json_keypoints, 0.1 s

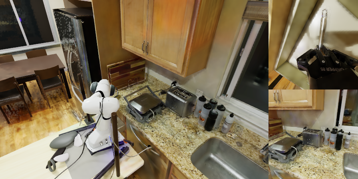R 141 531 -292, -17 -15 -97, 81 54 -23, 18. Camera -319 -803 1060, 51 67 -55, 80 -60 0
{"arm": {"points": [161.5, 549.4, -174.9, 125.9, 520.5, -287.4, 156.8, 541.3, -296.0]}}

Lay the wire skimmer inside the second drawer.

{"arm": {"points": [162.7, 548.2, -173.8, 134.2, 524.3, -288.4, 150.4, 535.2, -292.9]}}
